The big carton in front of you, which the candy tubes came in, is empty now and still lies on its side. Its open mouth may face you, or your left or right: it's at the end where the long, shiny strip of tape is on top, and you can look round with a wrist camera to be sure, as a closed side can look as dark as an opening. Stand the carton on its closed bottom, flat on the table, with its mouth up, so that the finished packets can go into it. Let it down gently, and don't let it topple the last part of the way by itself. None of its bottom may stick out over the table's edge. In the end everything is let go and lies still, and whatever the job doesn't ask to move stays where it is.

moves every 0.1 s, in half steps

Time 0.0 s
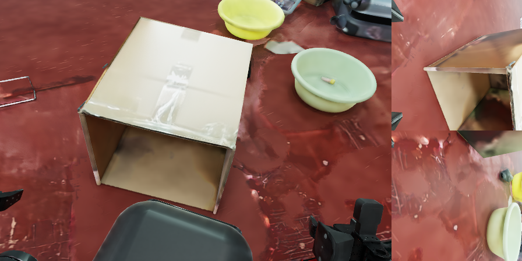C549 R607696346502557582600501497105e571693236 L409667350552558563578498438105e393680257

R478494504508502499460
R456488506516504497460
R434486505522502498462
R428486504524504500481
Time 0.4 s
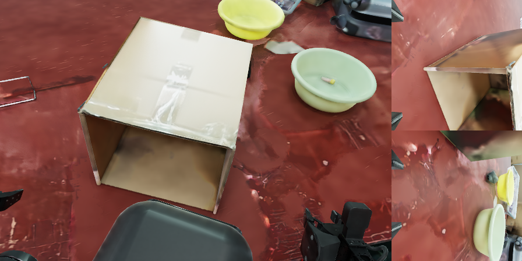C549 R598693347506546589600499494063e561695232 L409667350552558563578498438105e393680257

R440492502518504501494e449502454
R438490503518502499500e464496445
R436486503522502496500
R436492503518502501500
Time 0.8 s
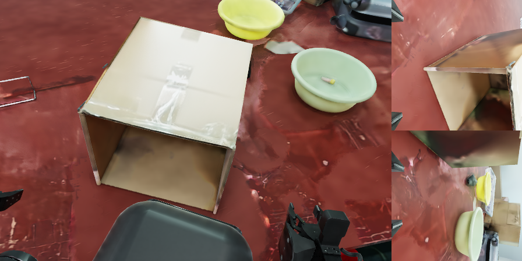C549 R586689349509531595600499491060e550695224 L409667350552558563578498438105e393680257

R438496503518504501500e471488450
R432488504522504498500e482484444
R435498501516500499500
R436498503516500499500
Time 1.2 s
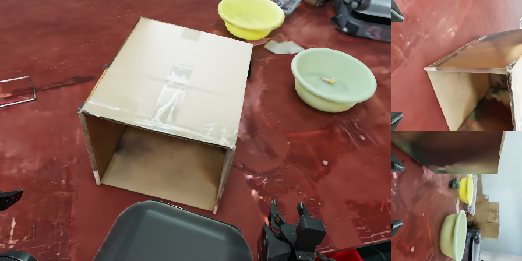C549 R575685350513516598599498487060e545692215 L409667350552558563578498438105e393680257

R432492506522504498500e496488466
R436496505518502499500e515490471
R432500504516500499500
R430490506522502498500
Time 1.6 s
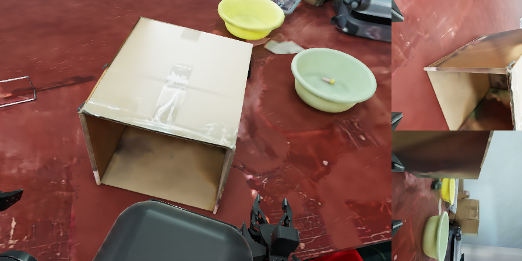C549 R563681351516499599599498484060e544691211 L409667350552558563578498438105e393680257

R436494507518502499500e516500497
R438496507518502499500e531504505
R428486508522500496500
R434490507518500499500
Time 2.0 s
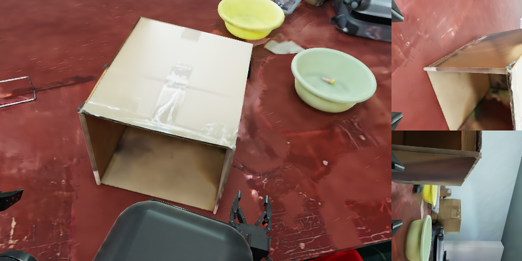C549 R551679352519484597598499481060e546692213 L409667350552558563578498438105e393680257

R443490508518502499500e519510527
R449490509518502499500e534512533
R447490509514498498500
R459490507512500498500
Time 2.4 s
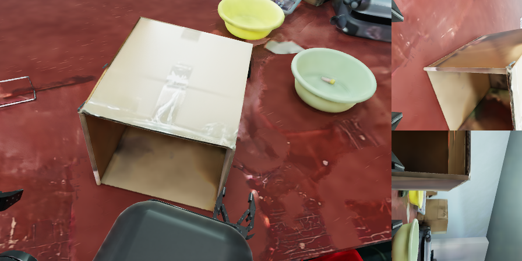C549 R542677353520474594598501479060e548693217 L409667350552558563578498438105e393680257

R474494504508500499500e531506525
R478498504506500499500e545506527
R476494504508498497500
R476494504506500499500
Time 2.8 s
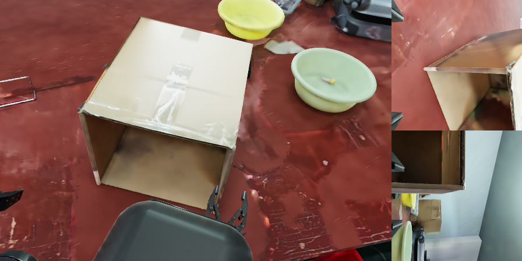C549 R537676354521468592598501478060e553694222 L409667350552558563578498438105e393680257

R484496503504502499500e531502525
R484494503506500499500e542502529
R481494505506498497500
R482496503506498499500
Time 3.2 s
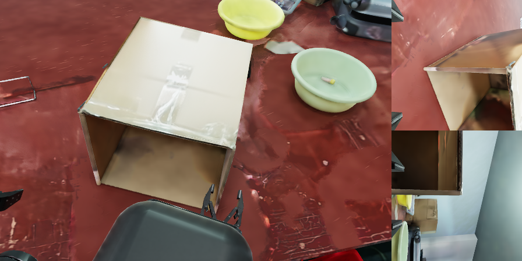C549 R534675354522465591597502477060e557695226 L409667350552558563578498438105e393680257

R490498502e526500520
Re527498518
R494498503
hold
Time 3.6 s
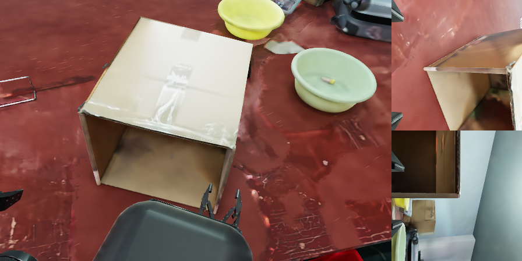C549 R533674354521464591598502478060e560694228 L409667350552558563578498438105e393680257

hold
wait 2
L500502502e500500500
L499506508503502504500e500500500
L501510518503504508500e500500500
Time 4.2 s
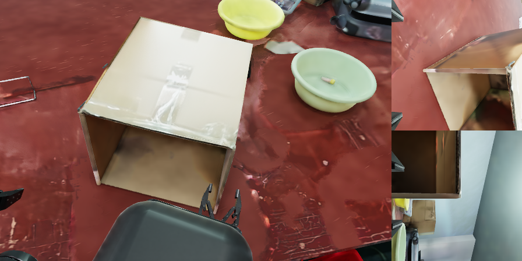C549 R533674354521464591598502478060e560695228 L409667351551558563578500437105e393680257

L505518528504504510500e498500502
L506522537508506511500e498500500
L514526544510508512500e500500500
L517528550512510512500e500500500
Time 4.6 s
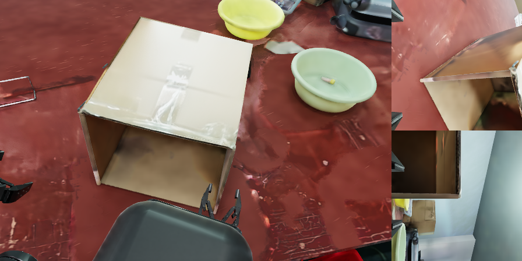C549 R533674354521464591598502478060e560694228 L411671360548558566574513434105e393680257

L528528556516512511500e500500500
L533528559520510511500e500500500
L545526559522510508500e500500500
L553522560525510504500e498500500
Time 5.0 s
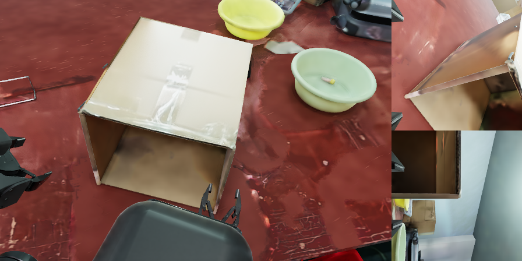C549 R533674354521464591598502478060e560694228 L418675373549549572568530433105e393680257

L563518556526510499500e500500500
L568516551527508493500e500500500
L573512544531506489500e500500498
L571508534530504485500e501500496
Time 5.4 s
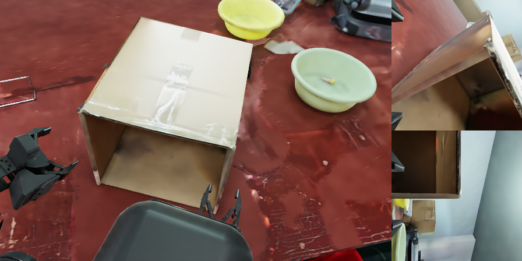C549 R533674354521464591598502478060e560694228 L431675384554528579568542439105e393680257

L569504525527502479500e502500498
L562500516526498475500e502500498
L554500507523496472500e501500496
L544500498521494470500e501500496
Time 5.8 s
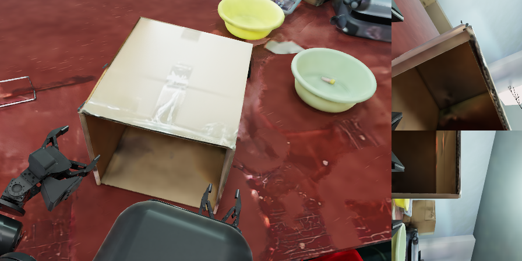C549 R533674354521464591598502478060e560694228 L443673388554500584577540450105e393680257

L531500493519490468500e501500494
L520502486514488465500e501498494
L509506482512488465500e501498494
L498508478508488466500e501498494
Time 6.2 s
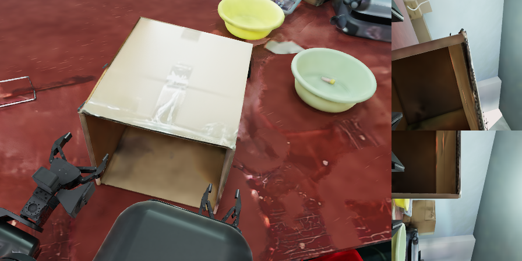C549 R533674354521464591598502478060e560694228 L446671385543477587590524463105e394680256

L490514477505486469500e501498494
L486516478503486471500e499498494
L484518478501488473500e499498496
L484518480500488478500e499500496
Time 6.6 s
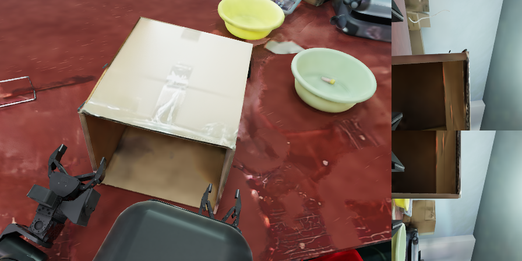C549 R533674354521464591598502478060e560694228 L442673381527466590596505473105e394680255

L485516484499490482500e501500496
L490514488500494488500e500500498
L492510491499496494500e500498498
L497506496e500498498
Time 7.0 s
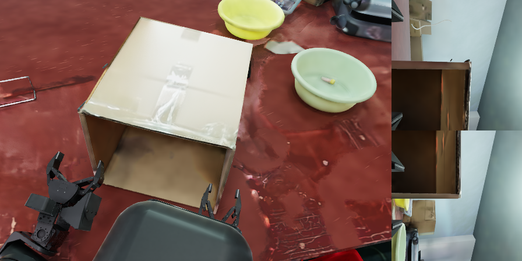C549 R533674354521464591598502478060e560694229 L440675379521464591597498477105e394680254

hold
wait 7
R496494503e510500510
R487486508505498503500e537496536
R480480514507494505500e567490568
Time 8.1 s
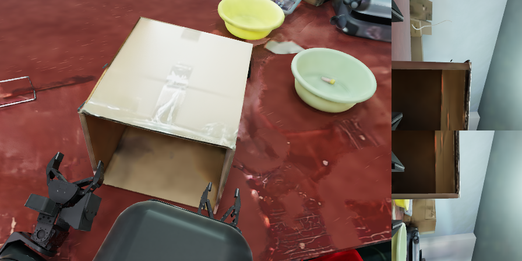C549 R533674355522464590597504478060e565694233 L440675379521465591597498477105e394680254

R481488520504494501500e588478586
R497500519501496496500e593466589
R509506517499500492500e580460573
R512506512499502492500e553470548
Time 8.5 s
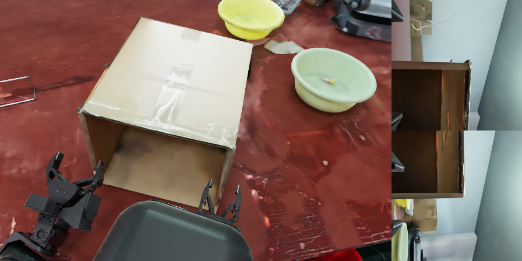C549 R534675358523464591597503477060e581688247 L440675379521465591597498477105e394680254

R501498506e522486521
hold
hold
hold
hold
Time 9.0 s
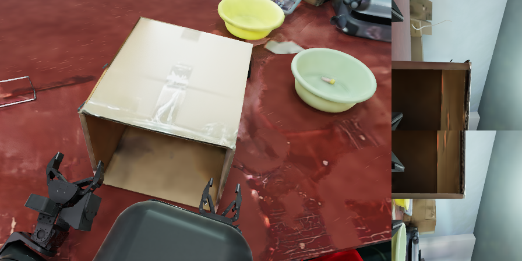C549 R534675359522464591597502477060e583687250 L440675379521465591597498477105e394680254

R502500510500498500485 L502502512500500500466
R505500519500498500485 L504502524500500500466
R508500523500500500490 L505498530502500500473
R506498523 L507498529502500500491
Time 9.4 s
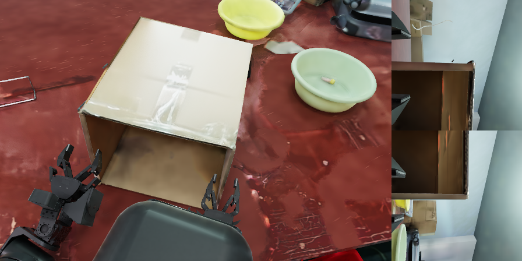C549 R535675362521464591598501478047e583686251 L441675383520465591597498478071e395681257

R506498521 L507500527
R504498513 L505498517
R504498513500502500489 L505498515500502500473
R505500515500500500489 L505500519500502500473
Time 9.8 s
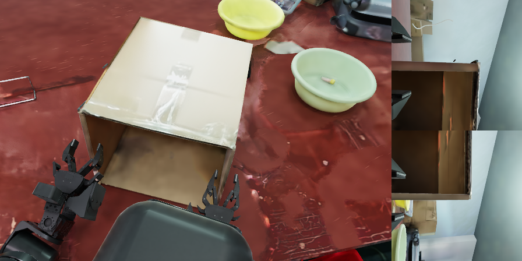C549 R536675365521464591598501478040e582687253 L442676387521465591597498477055e396683261

R505500517500500500492 L504498522502500500482
R507500515 L505498517502500500495
R504498513 L505498515
R504498511 L505498515
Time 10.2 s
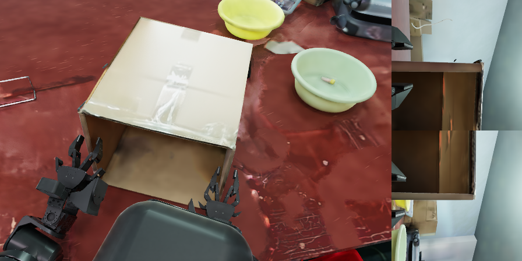C549 R536676368521464591597501478036e581686255 L442675390521464591597498477044e397684264

R504498511 L502498514
R504498510 L504500511
R504498510 L504500511
R501498508 L504498511
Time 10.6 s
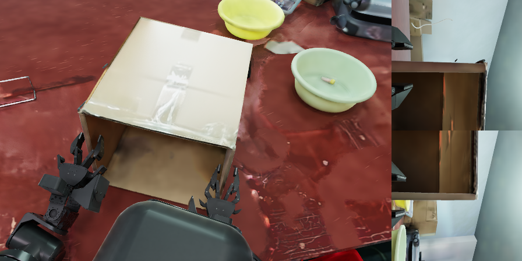C549 R537676370521464591597501478036e581686256 L443676392521464591597498477044e398685266

R503498508 L502498510
R503498506 L501498506
R503498506502500502493 L501498506500500500484
R501498506502500502493 L503498508500500500484
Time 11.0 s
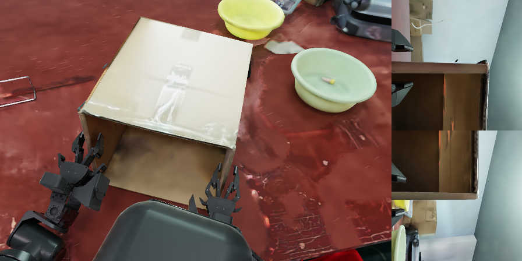C549 R537676371521464591598502478032e581686257 L443676393521465591597498477035e398685267

R501500506500500500495 L503498508500500500490
R501498506 L501498506
R503498506 L501498506
R503500506 L501498508
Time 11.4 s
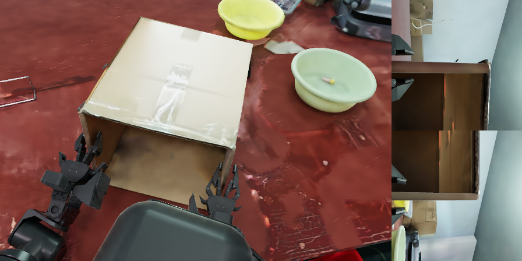C549 R537676371521464591598501478029e580686257 L443676394521465591597498477029e398685267

R503500506 L501498508
R503498506 L501498506
R503498504 L503498506
R501498504 L503500506
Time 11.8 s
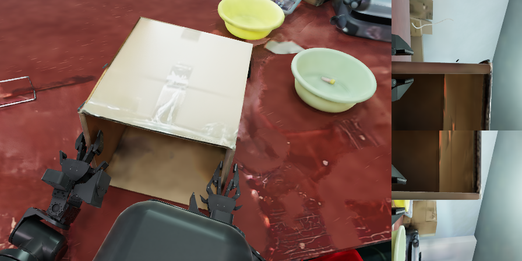C549 R538676372521464591598501478029e580686258 L443676395521465591597498477029e399686268

R501500506 L503500506
R501498506 L501498506
R503498504 L501496506
R502498502500502500471 L501498504502500500471
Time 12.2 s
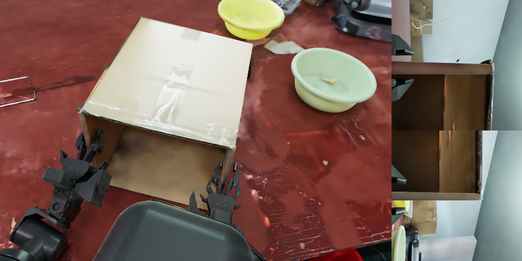C549 R538676373521464591598501478023e580686258 L443676396521465591597498477023e399686269

R502500502500502500471 L502498502502500500471
R500498502500500502483 L502498502500500500482
R506498501500502502492 L496498503500500500489
R506498501502502500492 L496498503500500500489
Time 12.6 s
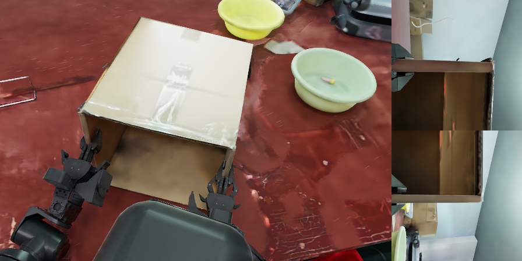C549 R537676373521464591598501478008e580686258 L444676396521465591597498477012e399686269

R504498501502502500492 L496498503500500500489
R504498501 L496498503
R504498501 L496498503
R504498501 L496498503
R504498501
R504498501
R504498501
R504498501
R504498501
R504498501
R504498501
R504498501
R504498501
R504498501
R507488503 L498486502
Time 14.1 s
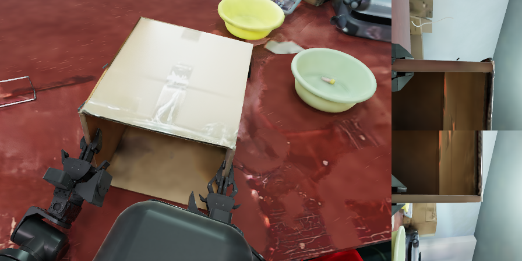C549 R537676373521464591598501478008e579686258 L444676396521465591597498476012e399686269

R507476503 L499474504
R507468503 L499466504
R505472503 L496470503
R507472503500500502492 L498470502
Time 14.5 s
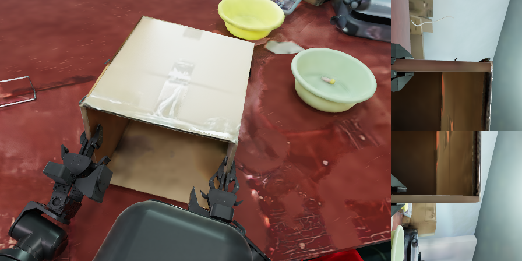C549 R538672374521464591597501478009e581686259 L445672397522466591597498476012e398685270

R507470503 L498466502
R509464503 L498462502502498500490
R507464503 L498462502
R509464505 L500462502
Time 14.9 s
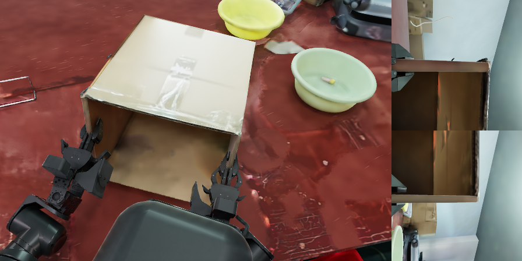C549 R539667375522466592597502478009e583684259 L446666398522466592597498476012e396684271

R509464505 L498462502500498500490
R509462503502500502492 L498460502
R506472501 L498470500
R507474503 L498472500
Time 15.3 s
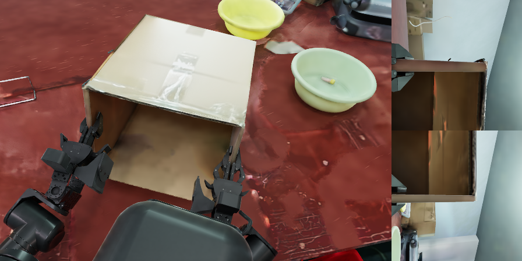C549 R539662375522466592598503478009e584683260 L447661398522467592597498477012e394682272

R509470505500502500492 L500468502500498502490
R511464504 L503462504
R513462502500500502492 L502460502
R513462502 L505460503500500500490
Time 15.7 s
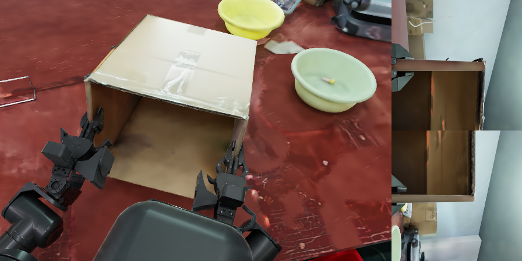C549 R541657376522468592598503478008e586682261 L448656399522469592597499477012e392681274

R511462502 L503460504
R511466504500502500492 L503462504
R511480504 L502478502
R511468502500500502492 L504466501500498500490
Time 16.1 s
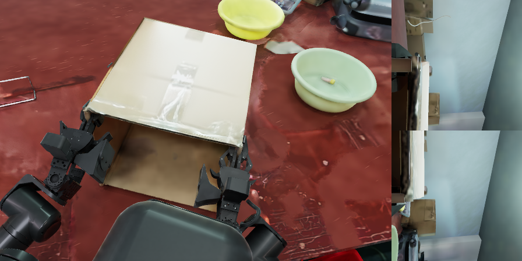C549 R542652377522469593598503478009e588680262 L449651400521470593597499477012e390679276

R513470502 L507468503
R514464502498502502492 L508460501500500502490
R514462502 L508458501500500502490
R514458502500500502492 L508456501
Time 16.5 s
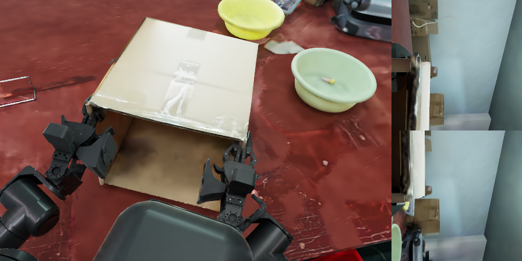C549 R544649377522473594597503478009e589679263 L450647401521474594597500478012e389678278

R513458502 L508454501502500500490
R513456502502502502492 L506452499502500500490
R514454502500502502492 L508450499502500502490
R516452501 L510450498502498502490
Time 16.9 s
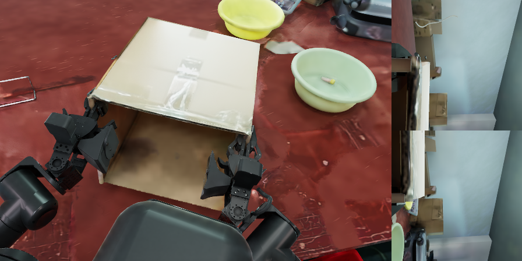C549 R546644378523477595597504478009e591677264 L452642401522478595598500478012e388676283

R516452501502500502492 L510448498502500502490
R516450499500500502492 L510448498500500500490
R516448499500500502492 L510446498
R516448501502502502492 L510446498502500500490
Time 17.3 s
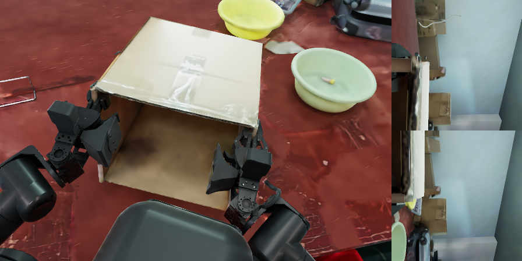C549 R548639379522482596597504478009e594674266 L455637402522483596598501478012e387674288

R514452502502502502492 L508448499502500500490
R516452499501500504492 L510448498502498502490
R518450501501500504492 L512448498500498502490
R518450501500502502492 L512448500500500500490
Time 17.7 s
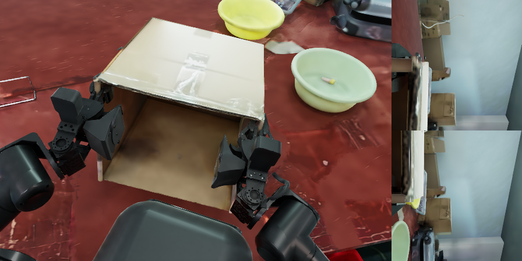C549 R550635380522487597597504478009e595672268 L457632402521488597598502479012e388672295

R518450499500502502492 L512450500500500500490
R518450501498502502492 L512450500498500500490
R518450501498500502492 L512450500498500500490
R520448501499500504492 L512448500498500500490
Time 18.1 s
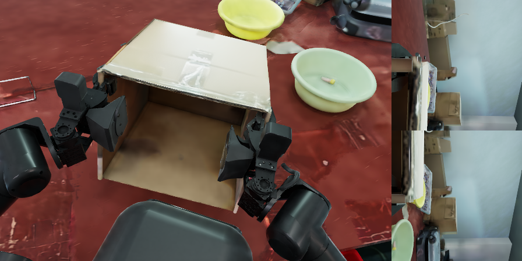C549 R553630380522492597597505478009e596669271 L459627403522493597598502479012e389669302

R520452501497502505492 L514452500496500501490
R521452502496502503492 L514452502496498501490
R521452502496502503492 L514452502496498501490
R521454502496502503492 L514454502496500501490
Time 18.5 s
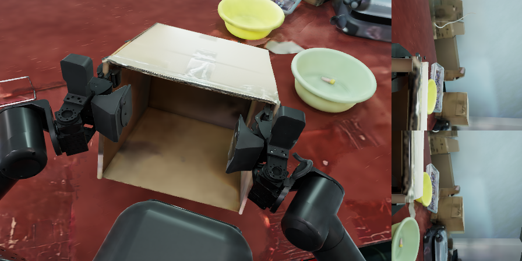C549 R556625381522500598597505478009e598665275 L463622403521501598598503479012e392664312

R514464502 L508464501
R517466503496502503492 L509466503496500501490
R519466505491500506492 L513466502490498502490
R523458504493502505492 L515458504492498501490
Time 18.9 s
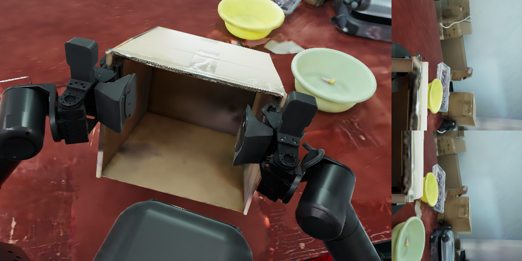C549 R558621381521508597597506478009e599660279 L465617404521509597598503479012e395658321

R521466504494502503492 L513466504494500501490
R519468505492502503492 L513468504492500501490
R521468504489502504492 L515466504489498504490
R519474505490502504492 L511472504490498504490
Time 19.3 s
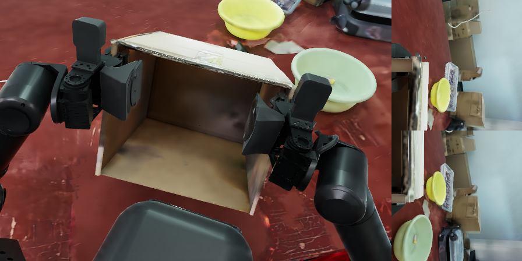C549 R561616382521517596597507478009e599655283 L468612404520518596598504479012e399651328

R513480506494502503492 L509480505494500501490
R509488503 L503490504
R507492503 L500494502e490488500
R506494501 L500494500e489490498
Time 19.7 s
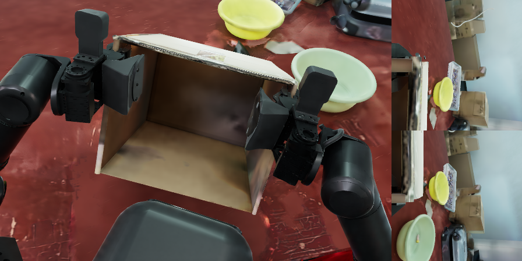C549 R562615382521520596597507477009e599653284 L469611405520520596598504479012e400647330

R506494501 L500494500
R506494501 L500494500
R506494501 L500494500
R504494501 L500494500
R504494501 L500494500
R504494501 L498496498
R504496501 L498496498
R504496499
R504498499
R504498501
R502498502
R504498499
R504498499
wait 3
R504498499502500500523
R504498499502500500523
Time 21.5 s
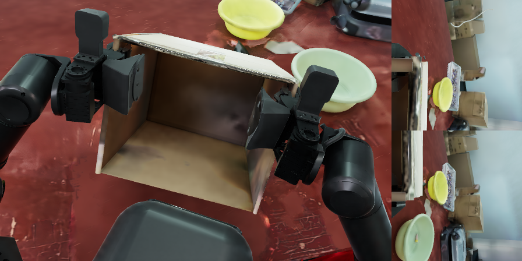C549 R563614382522519596597507477019e599652284 L469610405520520596598504479012e400647330

R500500500500500500518
R492502501500498500505
R490502502
R492502499
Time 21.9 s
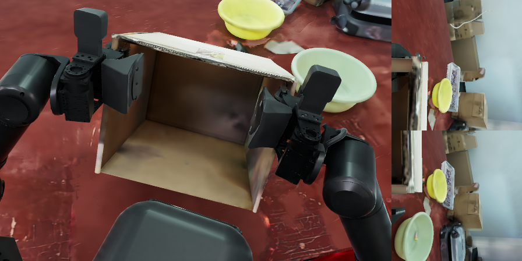C549 R564614382522518596597507476030e600653283 L468610405519519596598504480012e399647330

R492502499
R488522480508498497500
R485542458517500495500
R485558450517500493500
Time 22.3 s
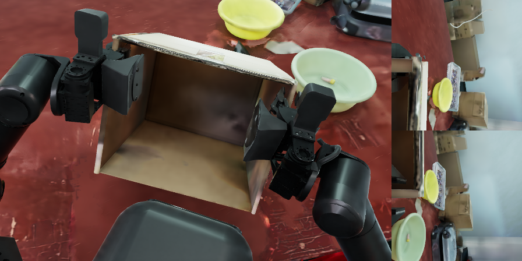C549 R562616377523508597597507477030e601658278 L468610405520520596598504479012e399647330

R488554466507498495500
R489548473504498497500
R492540475508500497500
R490542475506500497500
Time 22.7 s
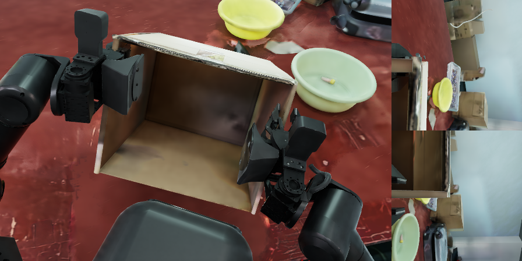C549 R560622371523499597597507478030e602665268 L468610404520520596598504479012e399647330

R492540479502500498500
R493532485502500498500
R494528489502498498500
R496526490
